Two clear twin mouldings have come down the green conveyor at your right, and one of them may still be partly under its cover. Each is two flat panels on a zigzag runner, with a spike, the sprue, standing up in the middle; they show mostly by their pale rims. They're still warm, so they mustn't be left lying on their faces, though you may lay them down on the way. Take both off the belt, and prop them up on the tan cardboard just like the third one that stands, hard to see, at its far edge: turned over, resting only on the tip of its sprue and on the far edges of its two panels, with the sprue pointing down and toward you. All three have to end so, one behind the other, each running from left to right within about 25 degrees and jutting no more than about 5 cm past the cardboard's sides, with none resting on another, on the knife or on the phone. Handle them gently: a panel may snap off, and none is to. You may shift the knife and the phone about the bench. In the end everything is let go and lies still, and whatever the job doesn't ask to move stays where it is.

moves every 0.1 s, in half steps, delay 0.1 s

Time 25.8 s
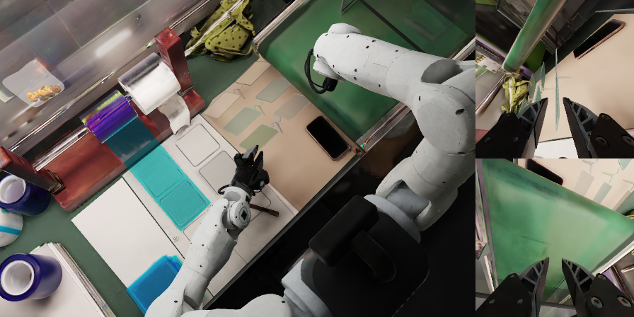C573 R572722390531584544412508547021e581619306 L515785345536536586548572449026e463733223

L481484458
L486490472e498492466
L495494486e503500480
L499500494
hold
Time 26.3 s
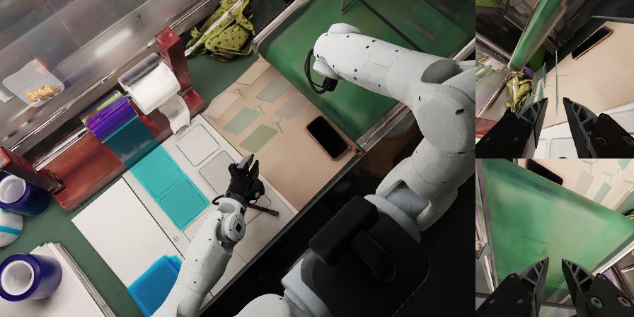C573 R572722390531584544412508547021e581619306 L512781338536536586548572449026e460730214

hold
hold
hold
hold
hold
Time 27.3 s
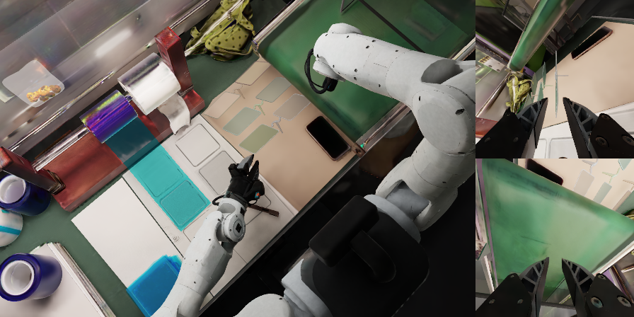C573 R572722390531584544412508547021e581619306 L512781338536537586548572449026e461730214

hold
hold
hold
hold
hold
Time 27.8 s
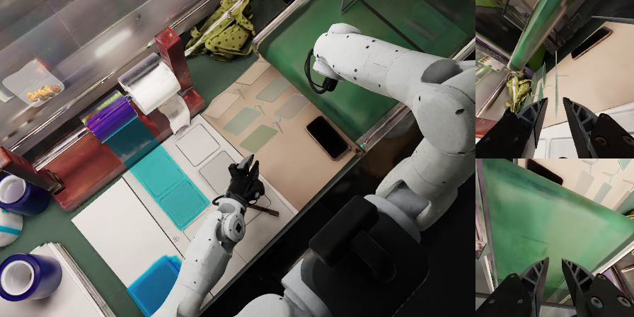C573 R572722390531584544412508547021e581619306 L512781338536537586548572449026e461730214

done
